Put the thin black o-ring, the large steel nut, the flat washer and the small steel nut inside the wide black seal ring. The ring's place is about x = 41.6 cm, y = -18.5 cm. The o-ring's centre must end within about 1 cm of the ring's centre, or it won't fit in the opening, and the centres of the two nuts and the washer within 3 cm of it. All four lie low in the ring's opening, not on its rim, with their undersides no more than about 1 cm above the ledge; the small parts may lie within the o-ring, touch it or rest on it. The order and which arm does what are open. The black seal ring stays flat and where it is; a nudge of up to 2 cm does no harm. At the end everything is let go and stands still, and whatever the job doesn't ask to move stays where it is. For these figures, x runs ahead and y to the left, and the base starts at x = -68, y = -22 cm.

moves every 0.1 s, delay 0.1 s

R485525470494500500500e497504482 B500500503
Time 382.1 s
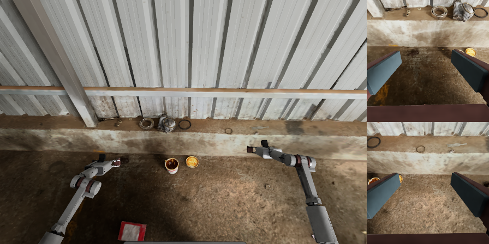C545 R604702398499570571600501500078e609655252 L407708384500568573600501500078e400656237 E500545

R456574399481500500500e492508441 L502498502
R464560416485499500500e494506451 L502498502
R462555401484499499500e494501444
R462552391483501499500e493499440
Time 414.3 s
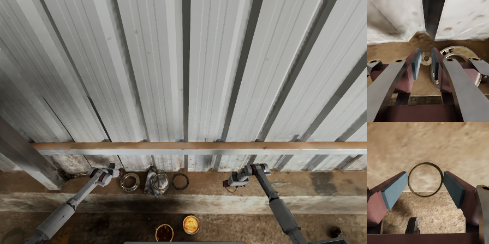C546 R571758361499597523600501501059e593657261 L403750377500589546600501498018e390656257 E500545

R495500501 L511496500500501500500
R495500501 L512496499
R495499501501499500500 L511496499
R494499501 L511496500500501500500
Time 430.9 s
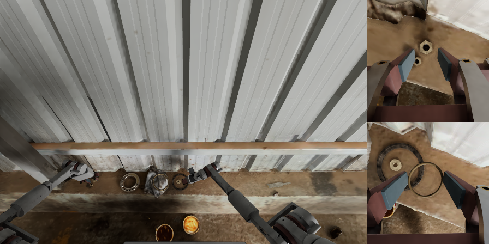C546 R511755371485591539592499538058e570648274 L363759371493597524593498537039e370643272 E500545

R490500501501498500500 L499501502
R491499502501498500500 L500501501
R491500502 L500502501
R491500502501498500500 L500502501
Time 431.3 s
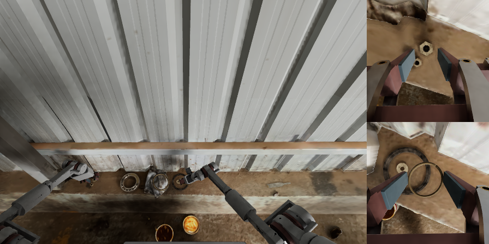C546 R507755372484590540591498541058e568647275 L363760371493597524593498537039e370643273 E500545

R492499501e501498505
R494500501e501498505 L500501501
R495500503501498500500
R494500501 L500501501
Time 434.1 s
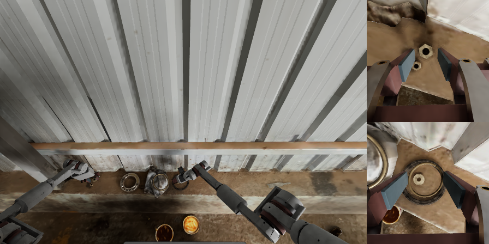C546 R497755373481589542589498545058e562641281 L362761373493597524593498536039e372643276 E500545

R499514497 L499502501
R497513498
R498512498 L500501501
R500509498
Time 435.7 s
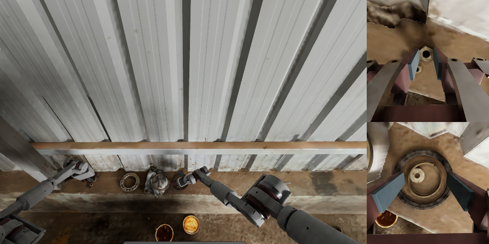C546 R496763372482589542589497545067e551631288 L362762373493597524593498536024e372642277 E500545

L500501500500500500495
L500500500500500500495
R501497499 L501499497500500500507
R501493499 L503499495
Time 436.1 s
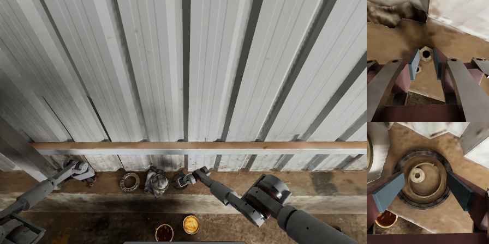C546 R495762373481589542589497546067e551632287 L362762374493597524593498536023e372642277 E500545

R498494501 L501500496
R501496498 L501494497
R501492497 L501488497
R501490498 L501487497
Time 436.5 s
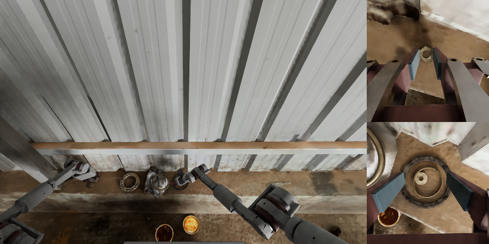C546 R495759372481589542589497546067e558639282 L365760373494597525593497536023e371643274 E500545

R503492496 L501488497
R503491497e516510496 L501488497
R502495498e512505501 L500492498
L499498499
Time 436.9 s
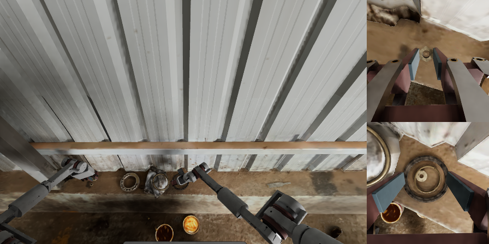C546 R496755371481589542589498545067e563644279 L365755371494597525593497536023e369644271 E500545

hold
hold
hold
R499501497e501502498
R499499492499500502500e504506492
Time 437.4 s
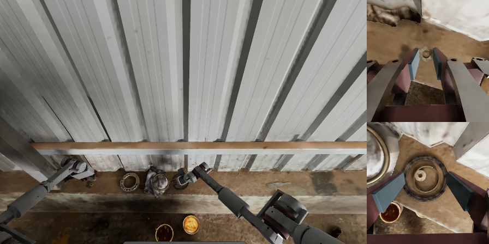C546 R496755371481589542589497546067e565645278 L365754371494597525593497536023e368644270 E500545

R501497487498500503500e509513482
R509495484498501504500e514517475
R518492485498502504500e518520468
R532489489499503503500e519519464
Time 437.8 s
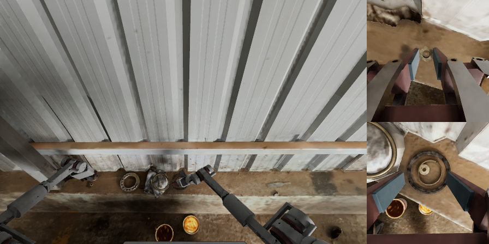C546 R498752366477589540589502545067e569650270 L365754371494597525593497536023e368644270 E500545

R548489490500505501500e521519459
R558488493501506499500e521516460
R566491492501506498500e521513461
R565492492501506497500e519510465
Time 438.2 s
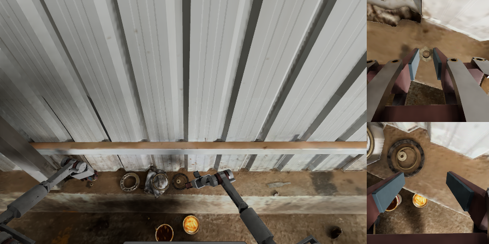C546 R519747362480588542592503539067e577656255 L365754371494597525593497536023e368644270 E500545

R555494492501505496500e514507473
R533497496501502498500e508504484
R512500498e503501494
R503500499
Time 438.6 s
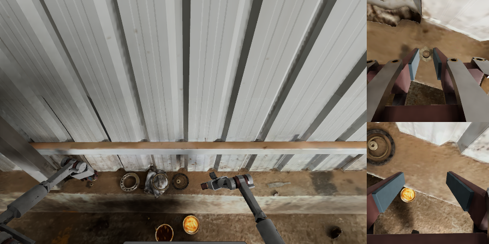C546 R538744360485589544594498534067e583659245 L365754371494597525593497536023e368644270 E500545

hold
hold
hold
L516501499499500500500e506502502
L557500497496501499500e519507507
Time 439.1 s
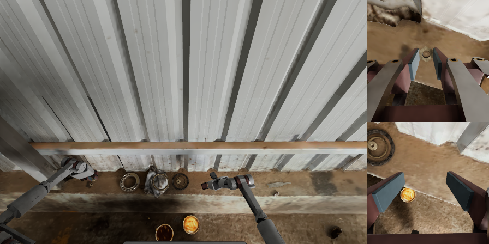C546 R538744360485588544594498534067e583659244 L365754371493597525593497536023e370644271 E500545

L603495494493503498500e536510514
L638483492493504498500e550511518
L647468490495503500500e557509519
L645453488499503502500e561506519
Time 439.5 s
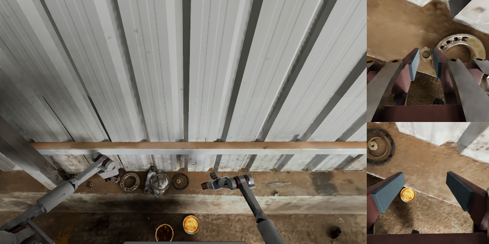C546 R538744360485588544594498534067e583659244 L409750367494599515594500535023e384647276 E500545

L627445488502503502500e557502516
L595451488503502502500e545499512
L557466494504500501500e528498507
L523487498e510500502
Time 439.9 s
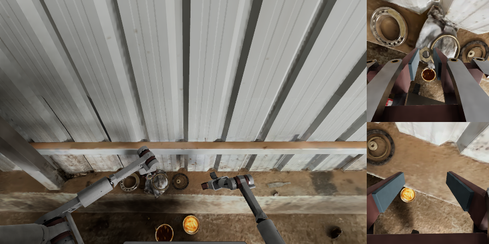C546 R538744360485588544594498534067e583659244 L457729362492598517594502533023e405648282 E500545

L504498500
hold
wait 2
L505504502500503500500e503500501
L519513507501509499500e511499503
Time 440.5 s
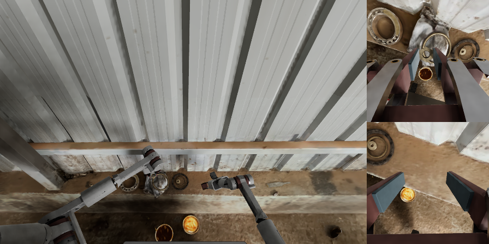C546 R538744360485588544594498534067e583659244 L460728362492598518595502532023e409648283 E500545

L535524513503516499500e520497505
L547531516504523499500e529495508
L553535515505527500500e533493508
L557533512506529500500e536491508
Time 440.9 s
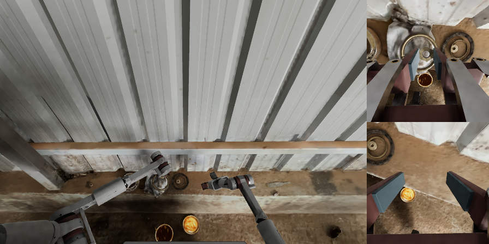C546 R538744360485588544594498534067e583659244 L474739367498597524600500505023e417646285 E500545

L554529509507529501500e534490507
L545523505506526501500e530490506
L535518502505521501500e524492504
L522509501503512501500e515494503
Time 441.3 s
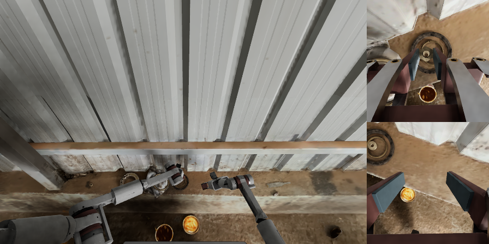C546 R538744360485588544594498534067e583659244 L495751371510594532593503464023e429642288 E500545

L508503500501504500500e506498501
hold
hold
hold
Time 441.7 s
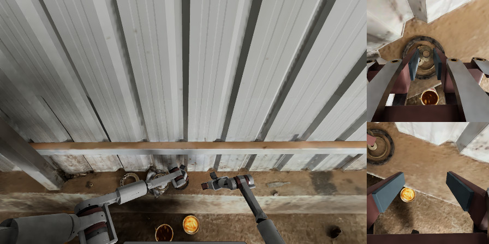C546 R538744360485588544594498534067e583659244 L499752371512594533590504457023e433641289 E500545

hold
L500507500
L501512501
L501514501
L501514501
L502513501
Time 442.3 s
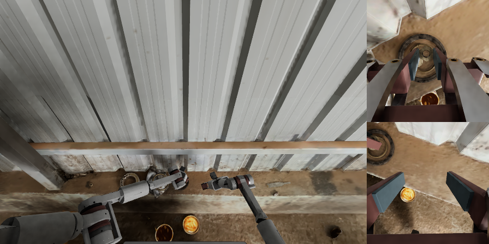C546 R538744360485588544594498534067e583659244 L499757371512594533590504457023e437639290 E500545

L500509500
L501504500
L500505500
L500503500500500500514
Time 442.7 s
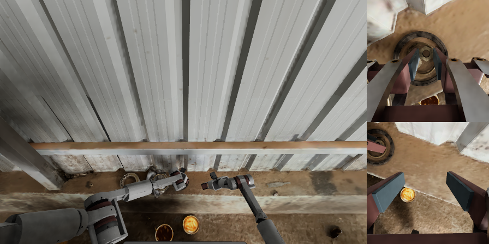C546 R538744360485588544594498534067e583659244 L500761371512594533590504457023e441636291 E500545

L500500501500500500511
L500500501500500500507
hold
hold
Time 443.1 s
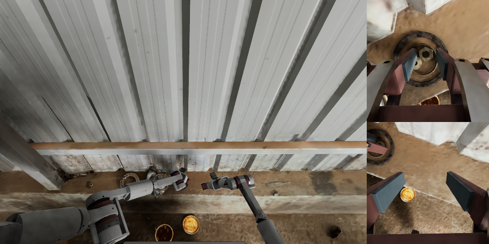C546 R538744360485588544594498534067e583659244 L500761372512594533590504457034e442635291 E500545

hold
L500495499
L499489499
L500493500
L500493500500500500517
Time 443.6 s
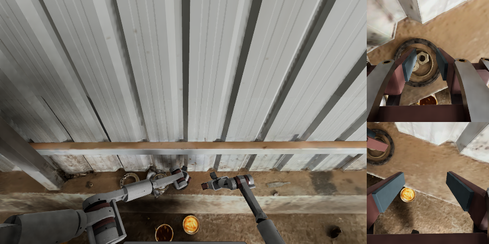C546 R538744360485588544594498534067e583659244 L502757372513593534590503457034e439638290 E500545

L499488498500500500517
L500486499500500500511
L498488498
L500487499
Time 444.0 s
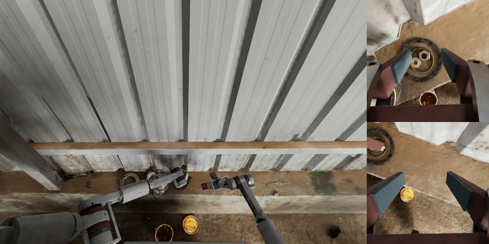C546 R538744360485588544594498534067e583659244 L501752372512594533590503457050e435640289 E500545

L499488498
L500493499e497506493
Le501504495
hold
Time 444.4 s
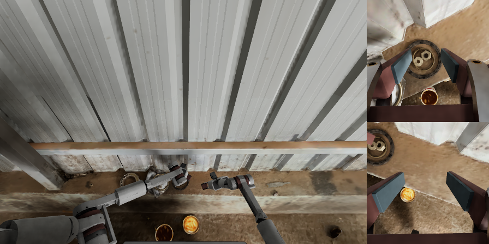C546 R538744360485588544594498534067e583659244 L500748372512594533590504457050e432642287 E500545

hold
hold
L496499499500499500500e496503498
L485496498499496500500e488507494
L470491497497492499500e479512490
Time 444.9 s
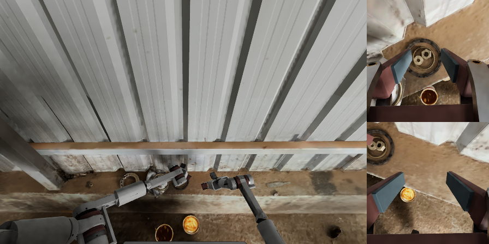C546 R538744360485588544594498534067e583659244 L500747371512594533591503458050e430643286 E500545

L456486495495489499500e470515485
L447480494495488499500e466516482
L439475493496487499500e462516480
L436473492497487500500e463514479
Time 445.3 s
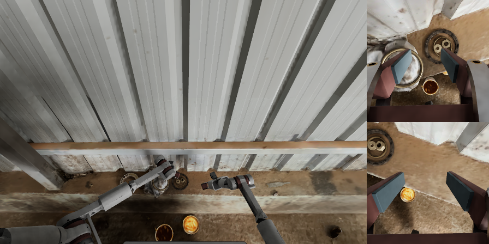C546 R538744360485588544594498534067e583659244 L480739369508596528596500473050e419649280 E500545

L441474491498489500500e467510481
L455477492498492500500e475507485
L471487494499495501500e485504491
L489496498e494502497
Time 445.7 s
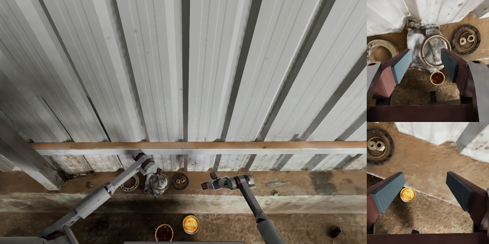C546 R538744360485588544594498534067e583659244 L458729365503597526599500488050e407653273 E500545

L498500500
L500501500
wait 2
L489507500499499499500e494501498
L460526500499495498500e479503490
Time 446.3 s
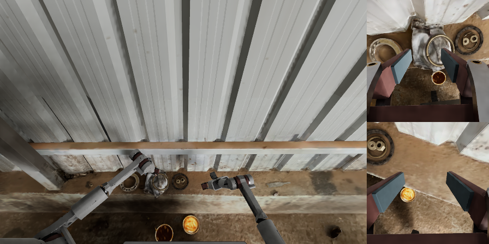C546 R538744360485588544594498534067e583659244 L456729365503597526599500489050e403653271 E500545

L422545500500490498500e462504480
L387555496501486499500e449502472
L360553493502483500500e441498468
L349541490504482502500e441493468
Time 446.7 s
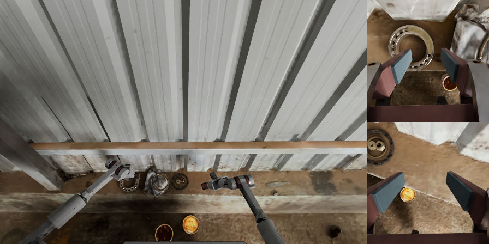C546 R538744360485588544594498534067e583659244 L420747365502596527600496505050e388653263 E500545

L359522492507484503500e447489470
L380510491507488503500e457489475
L424502493505493503500e474492485
L470500496501497502500e490497495
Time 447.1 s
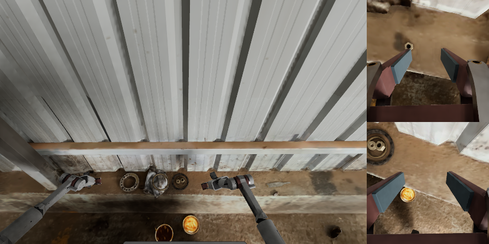C546 R538744360485588544594498535067e583659244 L366755362492593536597498525050e368650252 E500545

L495501499
hold
hold
hold
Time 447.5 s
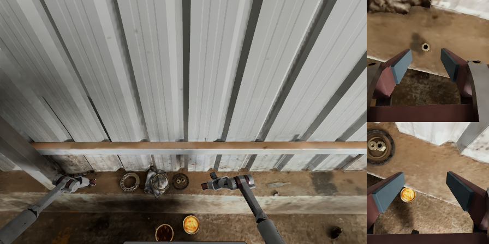C546 R538744360485588544594498534067e583659244 L361756361491593536596499526050e366649251 E500545

L499502501500500500495
L499504503500500500495
L499504504500500500494
L499504503500500500494
L500503503500500500494
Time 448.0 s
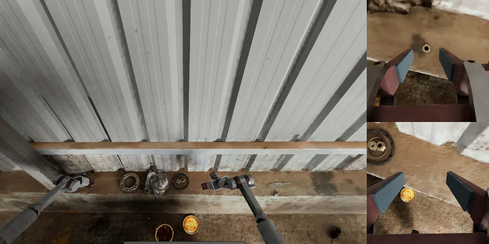C546 R538744360485588544594498534067e583659244 L361757362491593536596499527043e367649252 E500545

L500503503500500500494
L500502502500500500494
L499503502500500500494
L499503503500500500495
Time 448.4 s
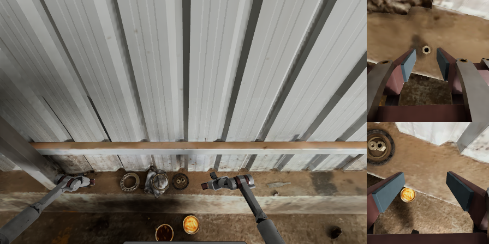C546 R538744360485588544594498534067e583659244 L361758363491593536596499527035e367649254 E500545

L499503503
L500503503
L500504503
L499504503
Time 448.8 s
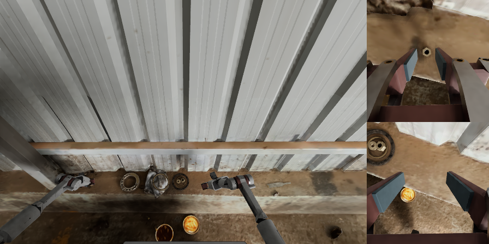C546 R538744360485588544594498534067e583659244 L360759364491593536596499527031e368649256 E500545

L499503503
L500502502
hold
hold
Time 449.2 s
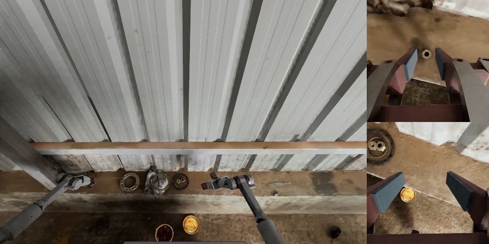C546 R538744360485588544594498534067e583659244 L360760365491593536596499527031e368648257 E500545

hold
L500502501
L499504502
L500505502
L500504502
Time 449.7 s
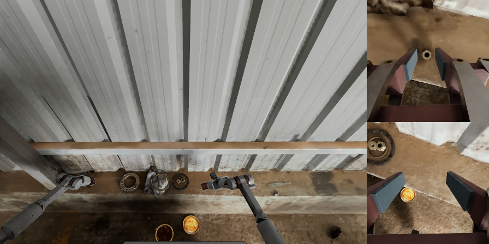C546 R538744360485588544594498534067e583659244 L360761366491593536596499527031e369648258 E500545

L500502501500500500495
L500501501500500500495
L500501500500500500494
L500500500500500500494
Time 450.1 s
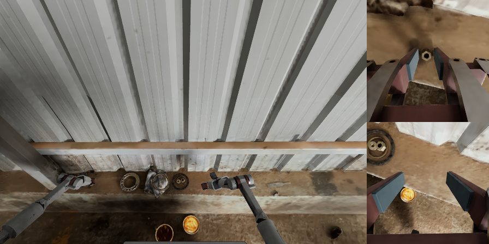C546 R538744360485588544594498534067e583659244 L360762366491593536596499527026e369648259 E500545

L500500500500500500494
L500501500500500500494
L500501500500500500494
L500500500500500500494
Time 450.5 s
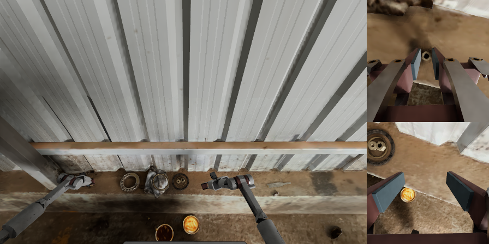C546 R538744360485588544594498534067e583659244 L360762366491593536596499527018e369648259 E500545

L500500500500500500494
L500501500500500500495
L500501500500500500495
L500500500500500500495
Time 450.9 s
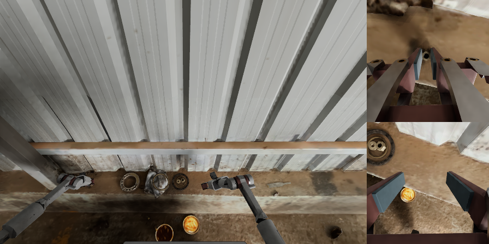C546 R538744360485588544594498534067e583659244 L360762366491593536596499527014e369648259 E500545

L501496497500500500507
L502493494
L501490495
L501488495
